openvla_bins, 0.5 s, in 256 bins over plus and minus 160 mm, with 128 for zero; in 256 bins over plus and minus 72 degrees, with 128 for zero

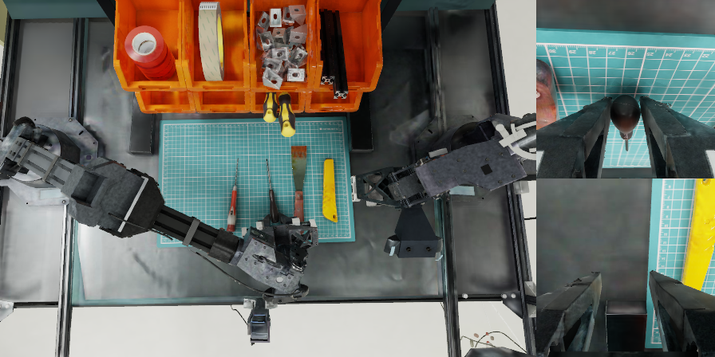R 224 26 684, -2 15 99, -100 2 -2, 34. L 16 91 770, -10 -34 93, -99 11 -7, 19. Camera 798, 3 -17 -99

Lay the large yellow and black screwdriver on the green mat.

128 128 128 128 128 128 142 128 129 127 128 129 127 177
